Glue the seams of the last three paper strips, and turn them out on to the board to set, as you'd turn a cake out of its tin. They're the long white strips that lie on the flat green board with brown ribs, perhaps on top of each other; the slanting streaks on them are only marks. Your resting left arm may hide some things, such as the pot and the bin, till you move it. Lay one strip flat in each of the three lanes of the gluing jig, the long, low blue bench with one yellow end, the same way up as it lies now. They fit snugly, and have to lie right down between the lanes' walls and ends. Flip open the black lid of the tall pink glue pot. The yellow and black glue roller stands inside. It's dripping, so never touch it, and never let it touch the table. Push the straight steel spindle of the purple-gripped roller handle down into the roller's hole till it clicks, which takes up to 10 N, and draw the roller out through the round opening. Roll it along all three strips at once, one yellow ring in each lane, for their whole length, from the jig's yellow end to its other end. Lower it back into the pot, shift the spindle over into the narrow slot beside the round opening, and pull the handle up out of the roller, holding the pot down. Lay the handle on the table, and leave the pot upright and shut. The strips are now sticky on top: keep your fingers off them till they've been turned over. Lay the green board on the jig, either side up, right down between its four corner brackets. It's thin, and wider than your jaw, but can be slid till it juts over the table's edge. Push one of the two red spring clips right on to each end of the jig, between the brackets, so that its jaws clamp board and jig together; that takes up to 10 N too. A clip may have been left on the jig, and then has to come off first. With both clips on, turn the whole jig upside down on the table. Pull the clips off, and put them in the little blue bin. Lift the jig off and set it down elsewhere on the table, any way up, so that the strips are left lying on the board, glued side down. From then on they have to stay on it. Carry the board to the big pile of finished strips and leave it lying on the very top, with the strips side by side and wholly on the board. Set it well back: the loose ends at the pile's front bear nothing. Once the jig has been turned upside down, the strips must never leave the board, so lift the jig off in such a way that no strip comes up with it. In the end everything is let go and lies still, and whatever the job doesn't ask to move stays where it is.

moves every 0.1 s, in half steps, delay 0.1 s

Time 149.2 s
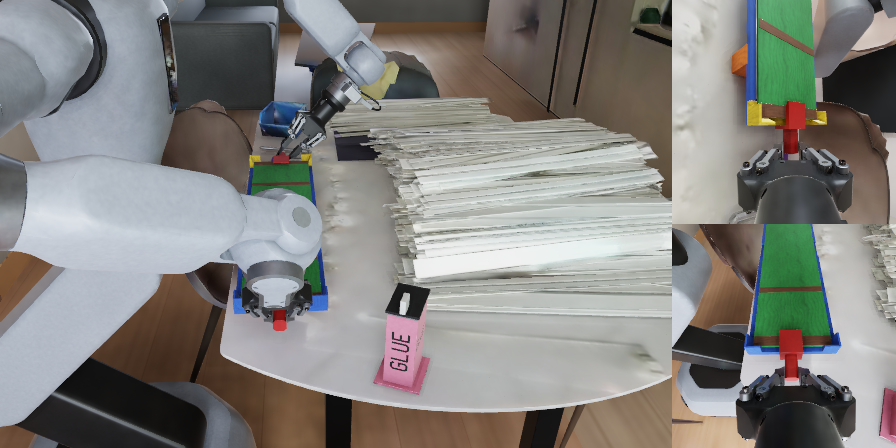C529 R479638430495582556600501508020e415538340 L466637585432569474430429494022e455517599

R502480498502500484490 L498482492500500484490e480446496
R496478492502500470490 L496476486500500472490e448422504
R490478490502500460490 L492470486502502462490
R484478486502500456490 L488468478500502454490
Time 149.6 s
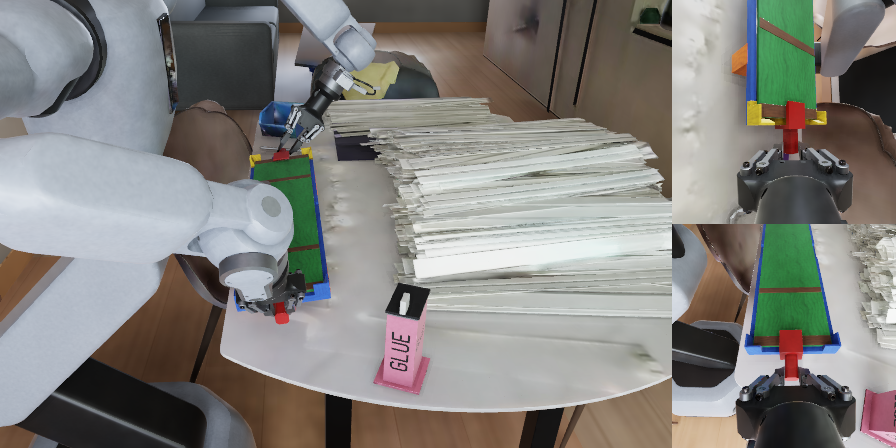C529 R480633429510581558598483507020e407531341 L467634584445580476419442493022e447508600

R486480486502500454490 L488472474500500452490
R486484484504500454490 L490474472500500450490e342464529
R486486484504500452490 L490478472500502448490e350464509
R484492482504502454490 L488482472502502450490
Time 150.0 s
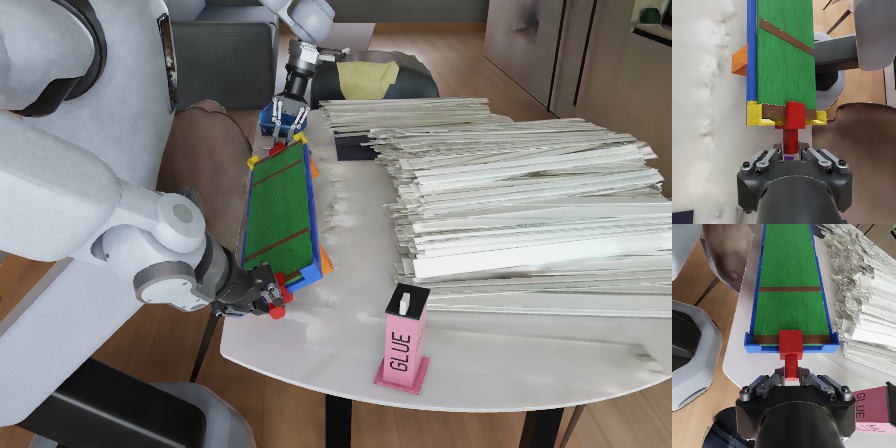C529 R479628425538570560585448507020e392518345 L467630581477595478404475492022e417497607

R484494484504502454490 L486486472502500450490
R484500484504500454490 L484488472500500450490
R484504480504500454490 L482494472500500452490
R488510478504502452490 L482502472502500452490
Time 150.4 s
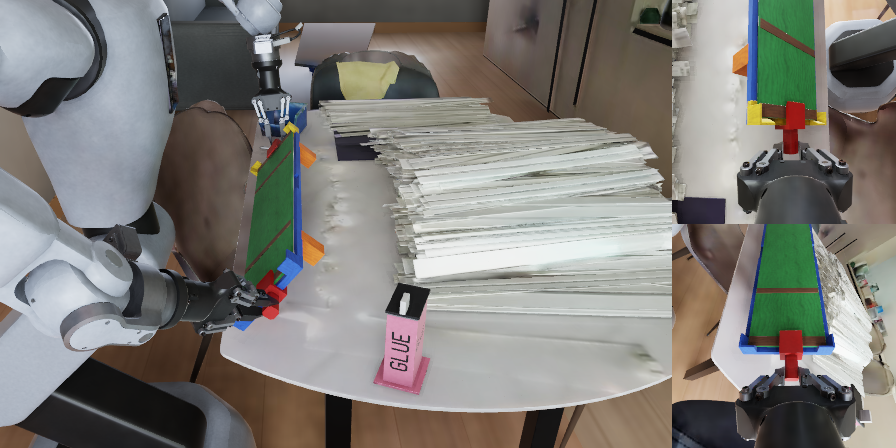C529 R478626422561550562560420505020e390515346 L467627577515597481401514493022e395487601

R490514478504502452490 L482506472502500452490
R488520478502500452490 L480510472500500454490
R486524478502500452490 L482512472498498454490
R486528480500500458490 L482516474498498458490
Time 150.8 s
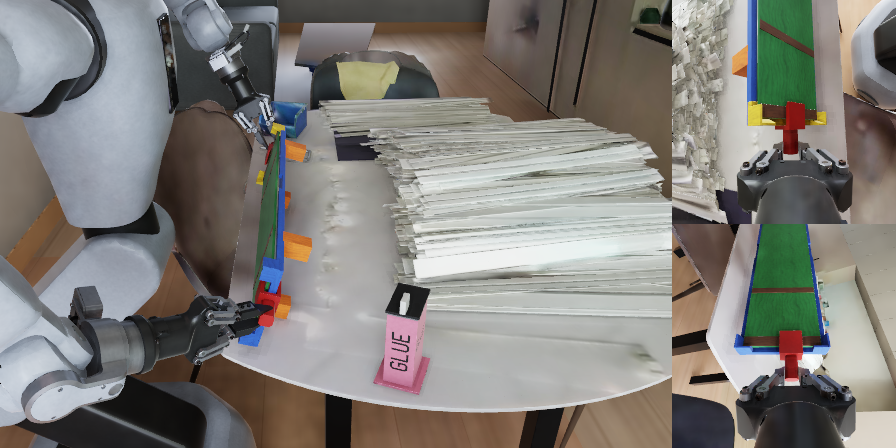C529 R477626419575521562526404501020e402526342 L466628574550585484413550495022e387485597

R488530482500498462490 L482522476498498462490
R490526486500498474490 L486520480498498474490
R490524492498498484490 L488518488498500486490
R492522494496500494490 L496510490498502492490
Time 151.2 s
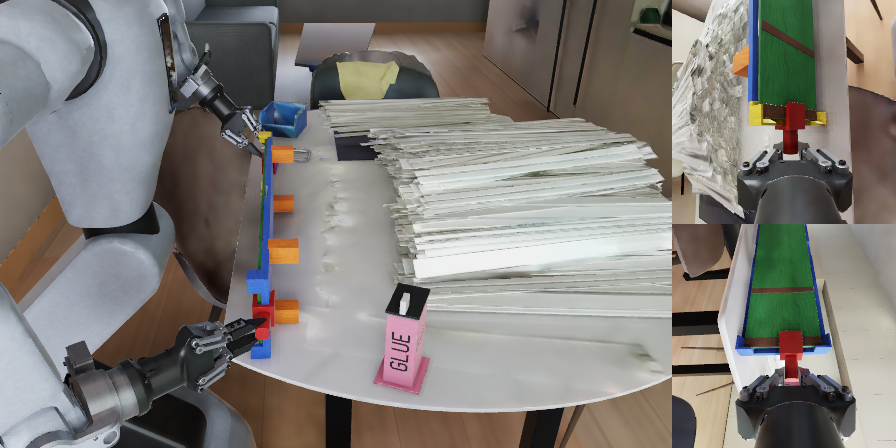C529 R476629416578500563501400498020e419542340 L464631571569571485428569495022e388493604

R494520498 L498510494
R496514498 L502506494
R496514498 L502506494
R496512498 L502504494
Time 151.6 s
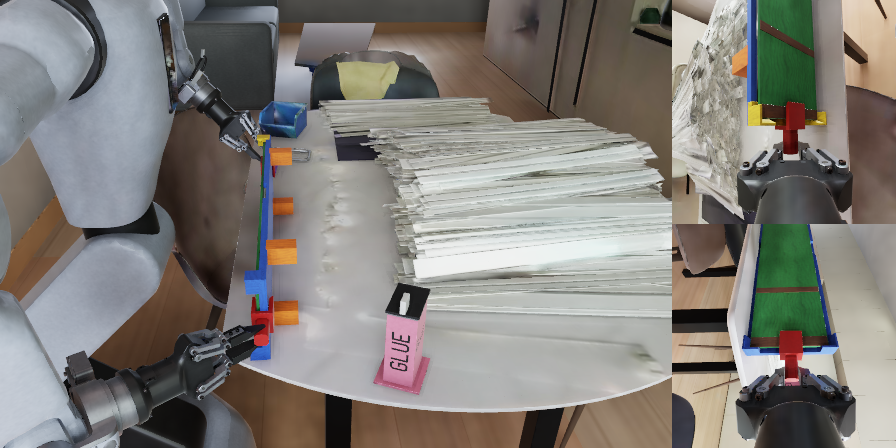C529 R476631416578499563500400499020e423545341 L464632570571569485429571494022e389496606

R496508498 L500502494
R496506498 L500502494
R496506498 L500502494
R496506498 L500500494
R496506498 L500500494
R496504498 L500500494
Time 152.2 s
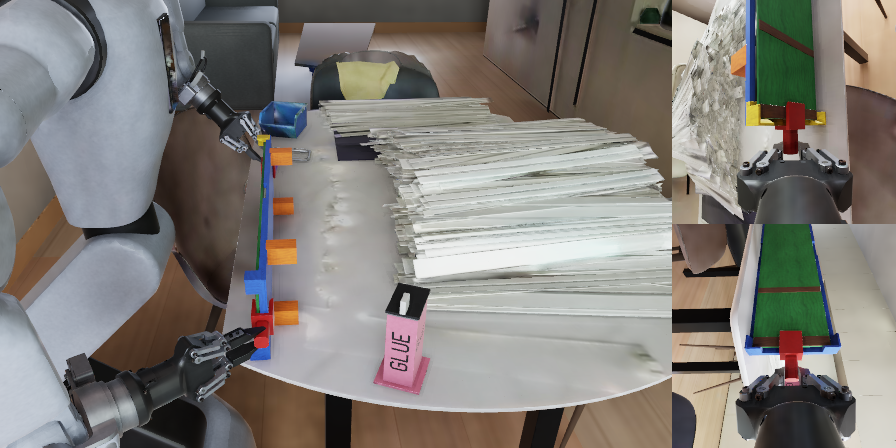C529 R476632416578499563500400499020e423546341 L464633570571569485430571494022e389497606

L500500494
L500500494
L500500494
L500500496
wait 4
R500500502500500500527 L500500498500500500524
R500500502500500500526 L500500498500500500524
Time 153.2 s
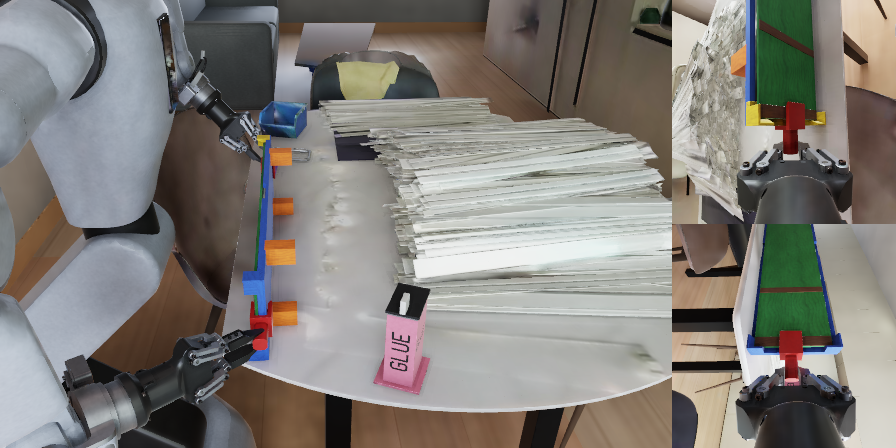C529 R475633415578500563500400500022e423546341 L464633570571569484430571495024e389497606

R502498500502500500521 L500500500500498502519
R502498500502500500506 L500500506502498502505
L502498508
L502500510
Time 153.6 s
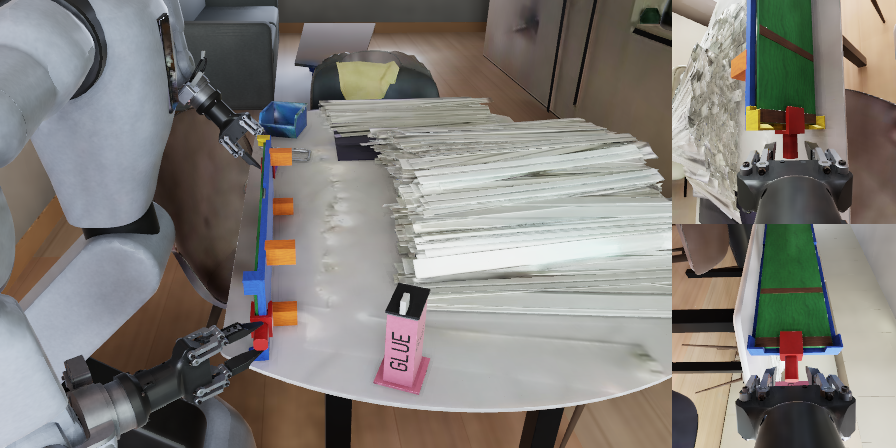C529 R475633415578500563500400500045e423546341 L463633568570569483429570494045e389497606

L502500508
L502500508
L502500508
R502500500498500510500 L500500508500500508500
R502500500498500520500 L500500508498502518500
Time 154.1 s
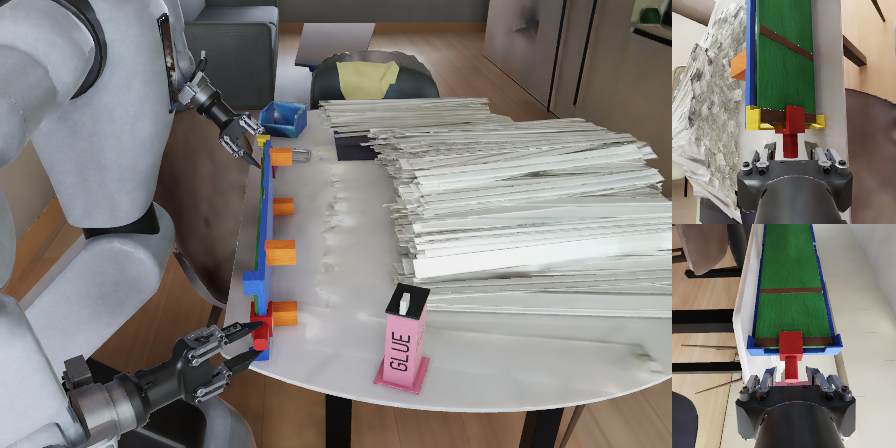C529 R475633416578502563502400500045e421545341 L463633569569571483428569494045e389496606

R506494498498502530500 L504496508494504530500
R508494500498502538500 L506496506492504540500
R508488500498502542500 L512492510492506542500
R508486504498500544500 L512490508492506542500
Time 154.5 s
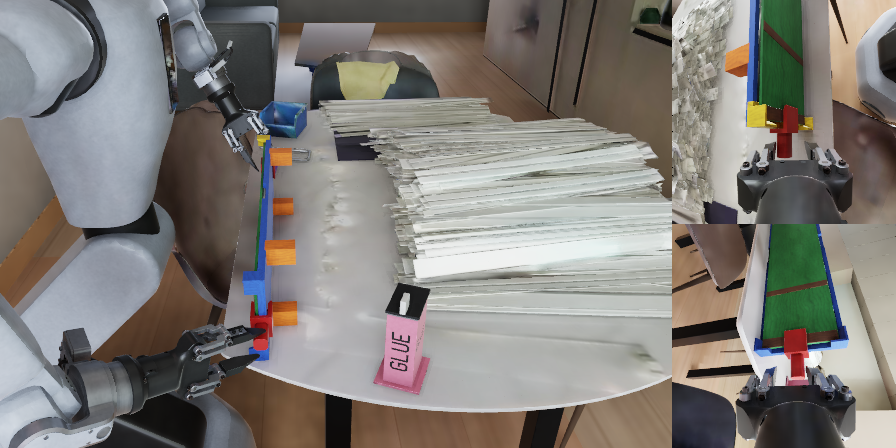C529 R474635415574524562529404503045e407532341 L461635568547585476412547492045e388490602

R510484504498500544500 L514492512492504542500
R510484504496500542500 L514494508490504544500
R508486506496500544500 L514496510490502544500e548538532
R504488506496500544500 L516496512492500542500e554552536
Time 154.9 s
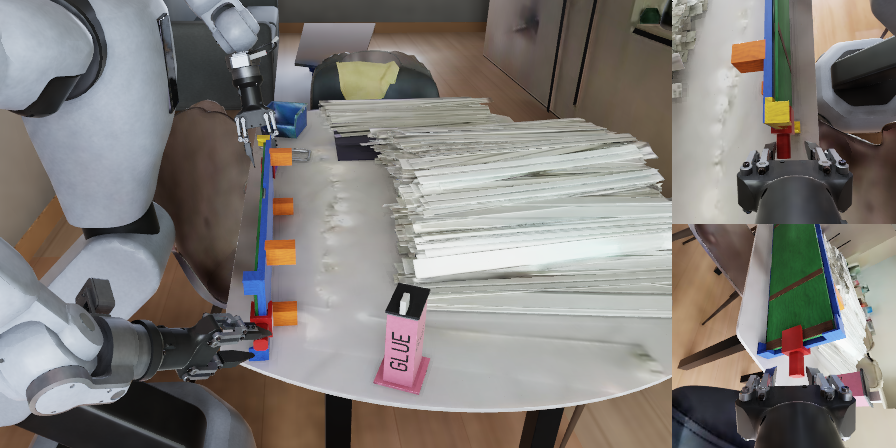C529 R474636414561551560561421505045e391519345 L460634568514593467401512492045e392494605

R504488506496500544500 L512498510490500544500
R504492506496500544500 L514498508488498544500
R506492506496498544500 L516498508490496544500
R506494502496498544500 L516498506490494544500
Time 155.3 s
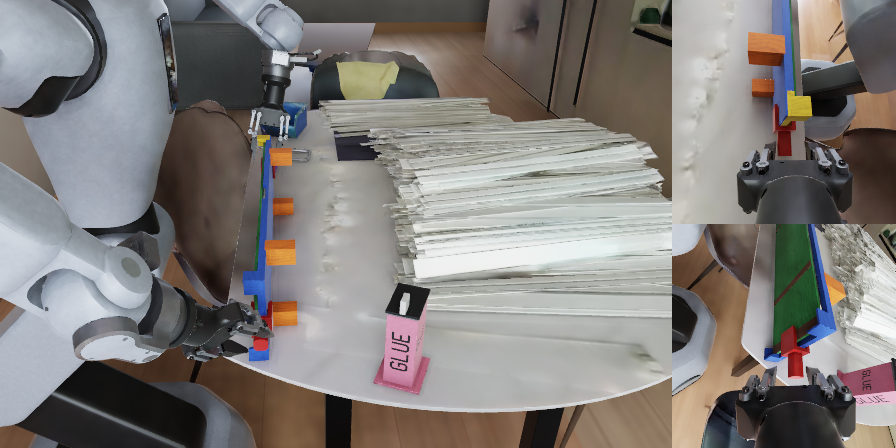C529 R473635415540571558585448506045e389516347 L459633569481590460403477494045e402510613

R508494500494498544500 L518498504488492544500
R506496498494498546500 L514496500484488548500e666444471
R508494498496498542500 L508500504487494556500e710420452
R512496496496500538500 L506510498489496556500e707468442
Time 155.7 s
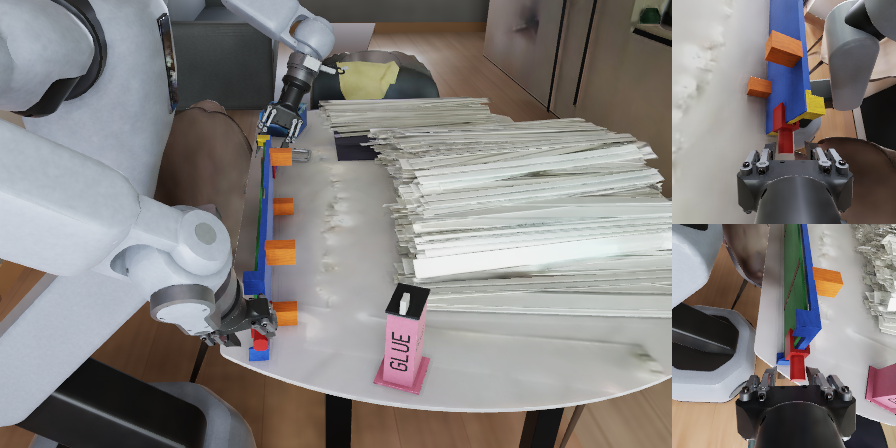C529 R472635415511582556598481508045e396522343 L460631569459577451414449493045e416522616

R512498496496502526500 L504516502496498540500e638500453
R512496498498500516500 L502512510498498524500
R506498496498500508500 L504504506500498510500
R508498498 L506502504
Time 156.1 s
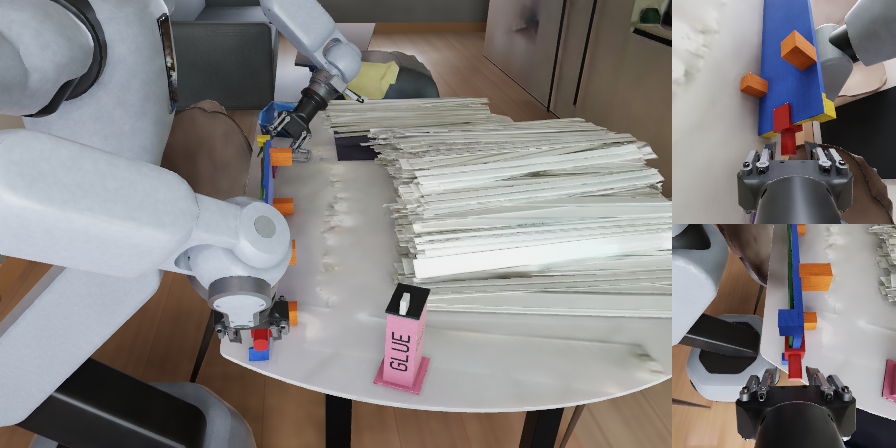C529 R473635415496584554600500508045e405529341 L460633569442561447430429495045e442519608

L504500500
hold
hold
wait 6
R500500500500500500462 L502500500500500500462
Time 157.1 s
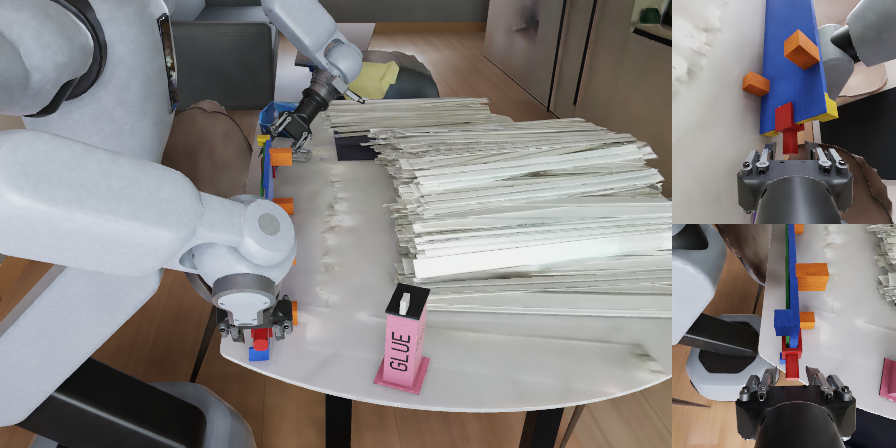C529 R473635415496584554600500508045e405530341 L460633569442562447430429494045e443519607

R500500500500500500462 L500500500500500500462
R500500500500500500473 L500500500500500500474
R500500500500500500488 L500500500500500500486
R500500500500500500488 L500500500498500500486
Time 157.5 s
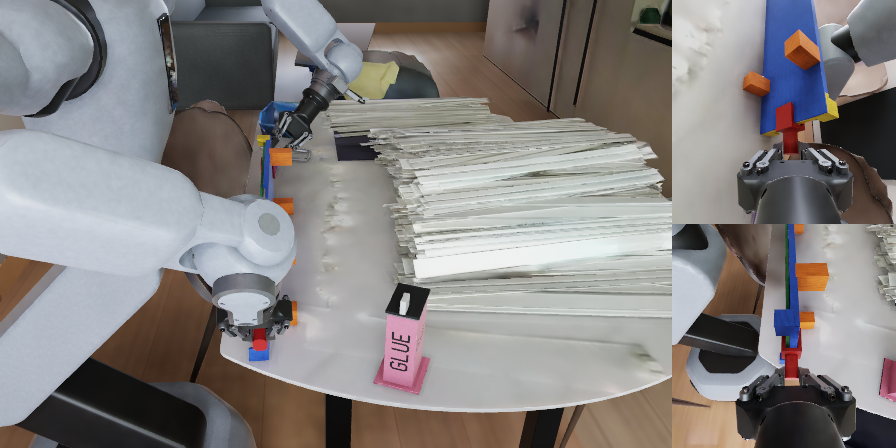C529 R473635415496584554600500508020e405530341 L461633569442562447430429494022e443519607

R500500500500500500488 L500500500498500500486
hold
hold
R500494500 L500494498
R500490502 L500488496
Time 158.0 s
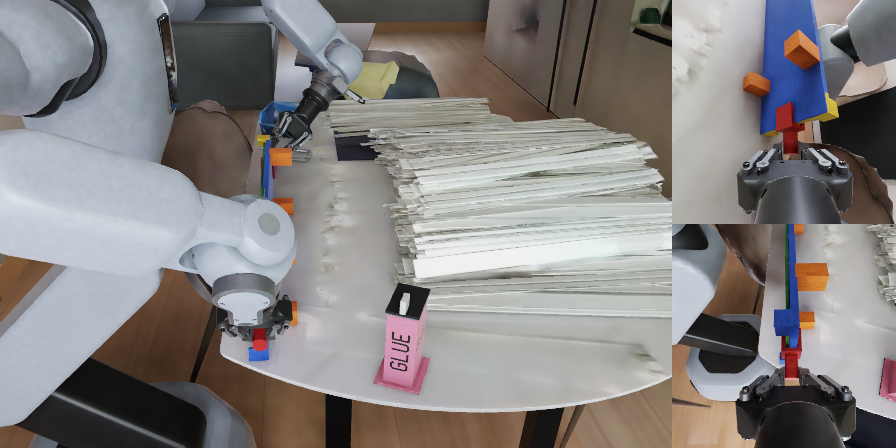C529 R473635415496584554600500508020e405530341 L461633569442562447430429495022e443519607

R502488500502500492490 L500486492500500492490
R504486498502500486490 L502488488502500486490e480462498
R504490488502500474490 L504490478500500472490e452452506
R508492484504500460490 L506490474502502462490
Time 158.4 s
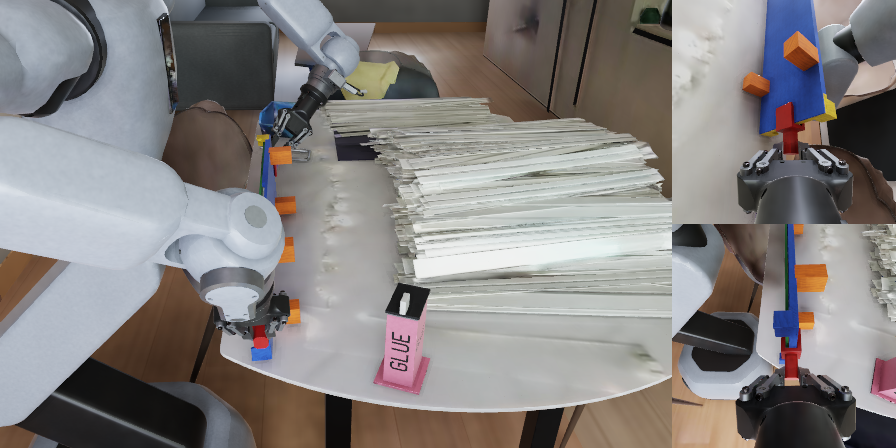C529 R475633414503584554599491508020e400526342 L462631568448567448424436493022e437516609

R502498478504500456490 L504492466500500454490
R500500474504500454490 L506494462500500450490
R500504472506500454490 L506498458500500450490e376496517
R500508472506502454490 L508500458500502448490e410464495
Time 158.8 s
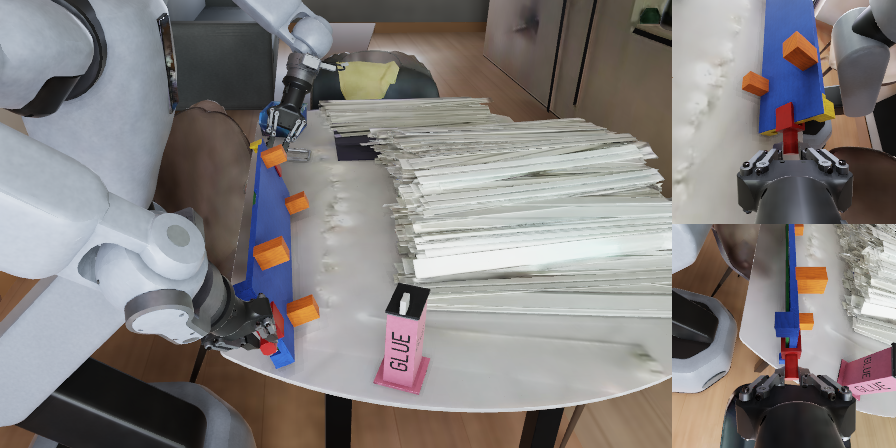C529 R478631408532576556590457508020e389517346 L465632563474583450407465492022e416511613

R504510474506502452490 L504502460500502450490
R502510476506502452490 L500504462502500452490
R502516474506502454490 L498510462502500452490
R504520472506500454490 L496514460502502452490
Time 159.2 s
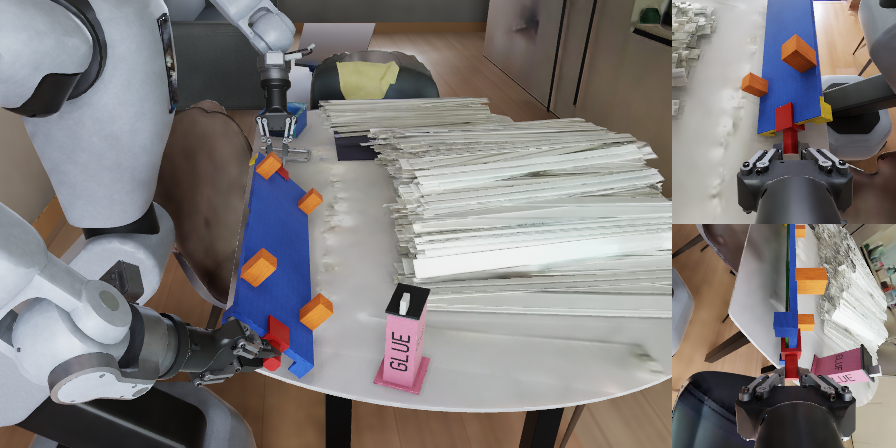C529 R480632403557558558567426506020e386517347 L469633557508588453400504492022e403502610

R506524470506500452490 L496518458500502454490
R504528468506502452490 L498520456500500454490
R502532468504500454490 L498524456500500452490
R502534468502500454490 L496526456498500452490
